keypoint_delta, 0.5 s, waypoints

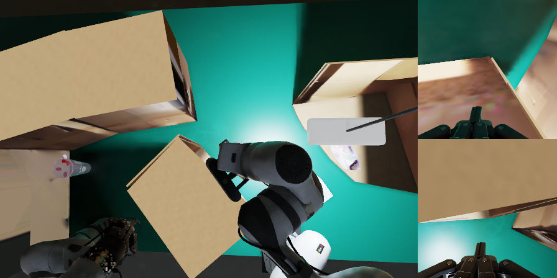R -30 807 22, -38 92 5, -54 -27 80, 0. L -320 810 -172, 7 94 32, -55 -23 80, 1. Camera 1257, -10 99 10, 99 10 0

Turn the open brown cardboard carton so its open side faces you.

R492501509504501498502501496 L512500487505501498502498506
